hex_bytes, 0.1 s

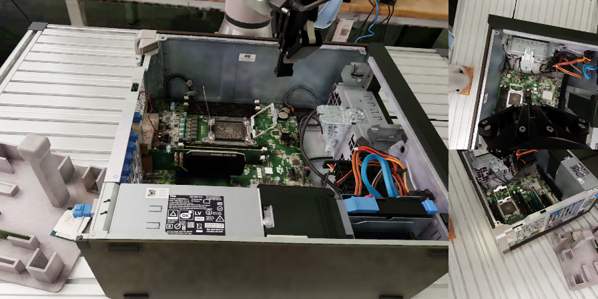R 115 288 442, 0 100 0, 19 0 -98, 1. Camera 492, 6 73 68, 100 -8 0

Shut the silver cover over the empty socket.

82F7E283F8077FE820FFB
